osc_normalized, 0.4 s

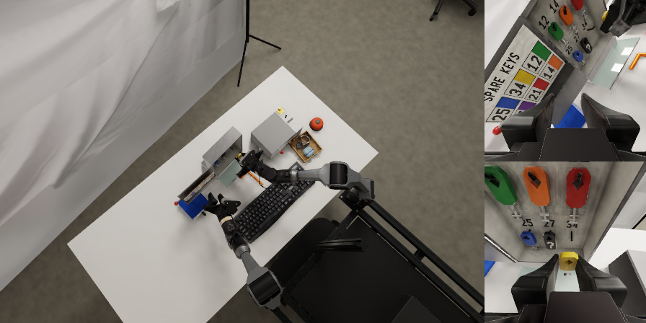R 499 -8 130, 85 9 -53, 11 -99 0, 25. L 433 199 165, 86 -26 -44, -51 -56 -66, 44. Camera 189 252 1434, 21 -19 -96, -68 -73 -1

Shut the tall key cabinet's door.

[0.081, 0.016, -0.055, -0.002, -0.008, -0.023, 1.00, 0.044, 0.240, 0.091, 0.203, -0.181, 0.057, 0.09]
